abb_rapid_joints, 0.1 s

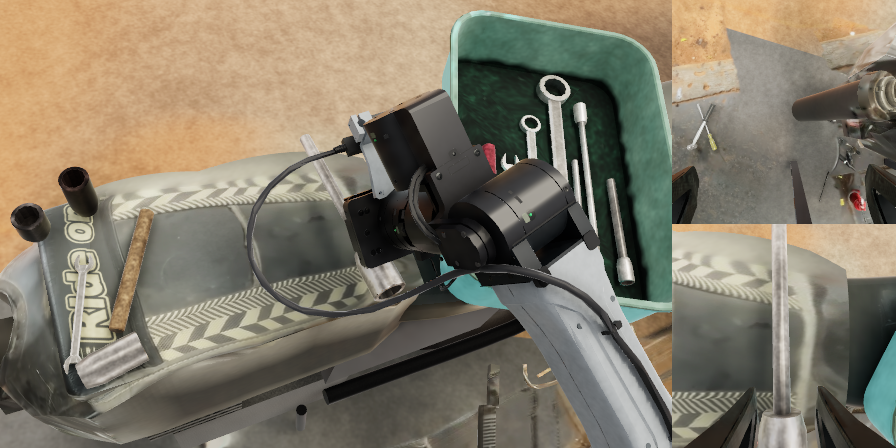R joints 21 90 112 -82 6 10, 329 -196 186, 50 8 -86, 18 -98 0, 36. L joints 13 78 98 -83 5 13, 280 358 168, 46 1 -89, -1 -100 -2, 98. Camera 60 -7 752, 42 -24 -88, -26 -96 13
T_ROB_R: MoveAbsJ [21.4,90.5,111.9,-81.7,5.8,10.0], vmax, fine, tool0;
T_ROB_R: g_MoveTo 36.4;
T_ROB_L: MoveAbsJ [12.8,77.9,98.2,-83.2,5.4,12.6], vmax, fine, tool0;
T_ROB_L: g_MoveTo 98.2;

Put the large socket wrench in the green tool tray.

T_ROB_R: MoveAbsJ [21.5,89.7,107.1,-77.2,5.7,10.0], vmax, fine, tool0;
T_ROB_R: g_MoveTo 36.6;
